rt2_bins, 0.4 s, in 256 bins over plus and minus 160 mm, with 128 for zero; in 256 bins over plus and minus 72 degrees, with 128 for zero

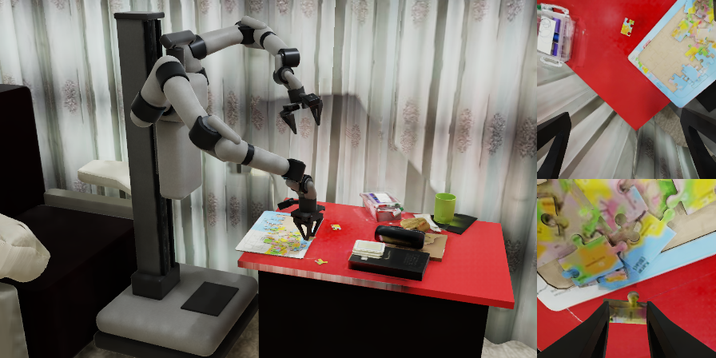R 478 -81 44, 6 1 -100, 35 94 3, 29. L 398 137 341, 31 -2 -95, -67 -71 -21, 89. Camera 914 -1656 830, -32 88 -34, 94 34 0

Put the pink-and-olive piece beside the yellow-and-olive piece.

0 171 119 117 130 126 92 185 128 128 128 128 128 128 2
